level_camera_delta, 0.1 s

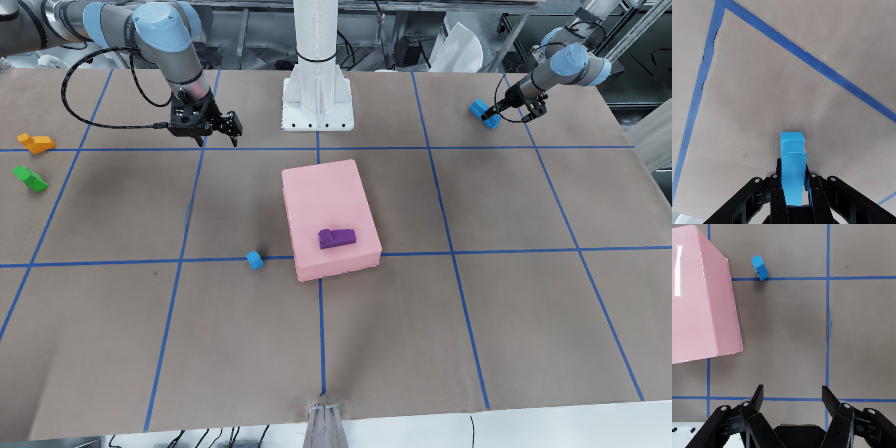R -290 616 517, 0 100 0, -100 0 -4, 87. L 611 766 821, -19 94 29, -84 0 -54, 31. Camera 789, 4 91 42, 100 -5 0

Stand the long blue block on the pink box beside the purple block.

R500500500500500500501 L500489499500500500469
